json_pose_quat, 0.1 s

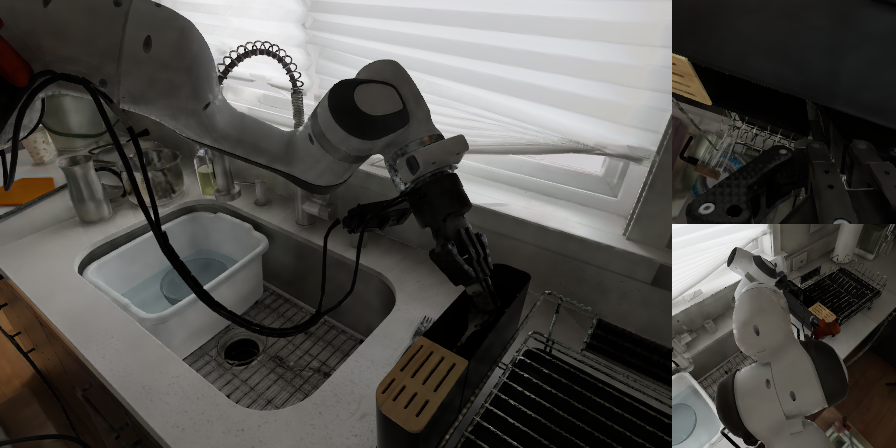R 563 -432 199, -25 -70 -67, 94 -1 -34, 7. Camera 141 -556 563, 64 56 -52, 65 -76 -2
{"arm": {"position": [0.563, -0.432, 0.199], "rotation": [0.147, 0.602, 0.688, -0.377], "gripper": 0.007}}

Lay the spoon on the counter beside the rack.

{"arm": {"position": [0.565, -0.432, 0.239], "rotation": [0.155, 0.608, 0.687, -0.367], "gripper": 0.000}}
